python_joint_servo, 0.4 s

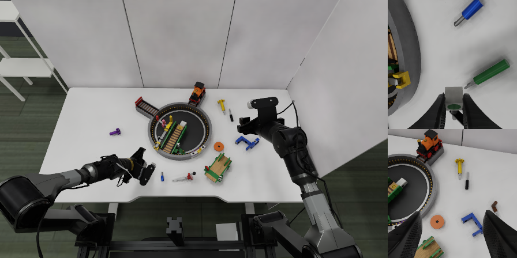R joints 12 62 -62 0 50 1, 299 -239 319, 71 18 -68, 22 -97 -2, 59. L joints -37 79 -27 21 15 64, 228 156 74, 39 -21 -90, -78 44 -45, 15. Camera -106 -36 939, 51 -2 -86, 1 -100 3
right.servo_j([0.214, 1.081, -1.086, -0.005, 0.867, 0.015])
right.gripper.move(0.059)
left.servo_j([-0.652, 1.385, -0.469, 0.368, 0.266, 1.117])
left.gripper.move(0.015)

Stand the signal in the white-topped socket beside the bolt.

left.servo_j([-0.620, 1.376, -0.473, 0.094, 0.111, 1.067])
left.gripper.move(0.000)
